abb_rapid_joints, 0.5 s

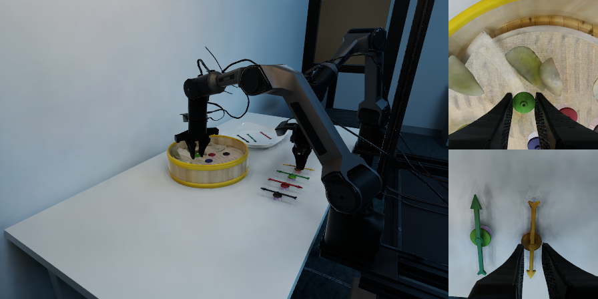R joints 60 109 -65 -2 50 56, 168 -4 30, 0 0 -100, 9 -100 0, 20. L joints -18 135 -115 -5 65 14, 478 121 45, 13 -8 -99, -51 -86 0, 23. Camera -8 784 399, 46 -80 -38, -87 -50 0
T_ROB_R: MoveAbsJ [59.8,108.9,-64.9,-1.6,50.5,55.9], vmax, fine, tool0;
T_ROB_R: g_MoveTo 20.1;
T_ROB_L: MoveAbsJ [-17.7,134.9,-114.8,-5.3,64.9,13.9], vmax, fine, tool0;
T_ROB_L: g_MoveTo 23.0;

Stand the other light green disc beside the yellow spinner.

T_ROB_R: MoveAbsJ [53.6,104.7,-67.1,-1.9,56.1,35.8], vmax, fine, tool0;
T_ROB_R: g_MoveTo 21.1;
T_ROB_L: g_MoveTo 19.3;
